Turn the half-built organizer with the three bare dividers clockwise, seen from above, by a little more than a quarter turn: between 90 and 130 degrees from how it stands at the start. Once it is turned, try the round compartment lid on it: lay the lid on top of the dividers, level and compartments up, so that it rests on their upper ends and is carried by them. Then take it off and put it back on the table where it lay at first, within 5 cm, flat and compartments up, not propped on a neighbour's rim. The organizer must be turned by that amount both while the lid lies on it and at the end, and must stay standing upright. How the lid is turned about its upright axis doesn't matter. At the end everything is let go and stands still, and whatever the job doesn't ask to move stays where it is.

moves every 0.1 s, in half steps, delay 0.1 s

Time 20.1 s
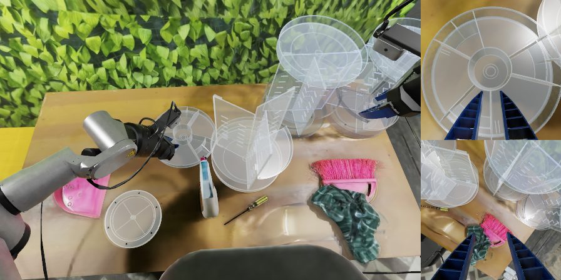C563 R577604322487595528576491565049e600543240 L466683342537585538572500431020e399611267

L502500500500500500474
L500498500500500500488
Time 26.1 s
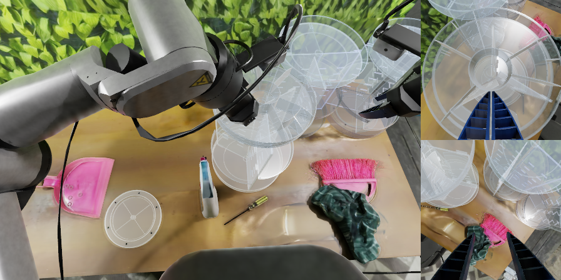C563 R577604322487595528576491565049e600543240 L516609327544585529554501416002e429566279

L502506498e500488496
hold
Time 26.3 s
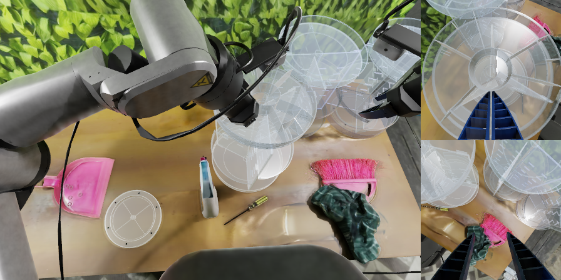C563 R577604322487595528576491565049e600543240 L516610327544585528554500416002e429565278

hold
hold
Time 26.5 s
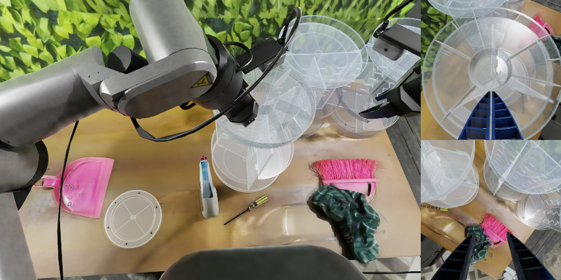C563 R577604322487595528576491565049e600543240 L516610326544585528554500416002e429565278

hold
L500500500500500500524
L500500500500500500524
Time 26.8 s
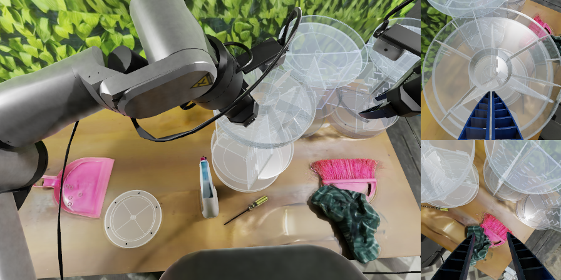C563 R577604322487595528576491565049e600543240 L516610326544585528554501416016e429565278

L500500500498500500516
hold
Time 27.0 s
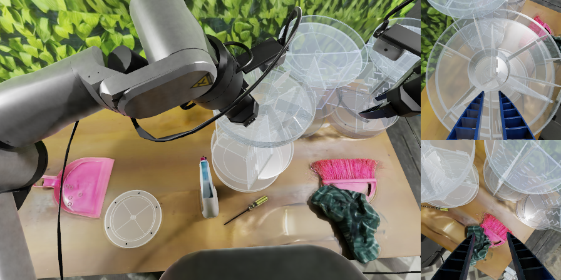C563 R577604322487595528576491565049e600543240 L516610327544585528554500416024e429565278

hold
hold
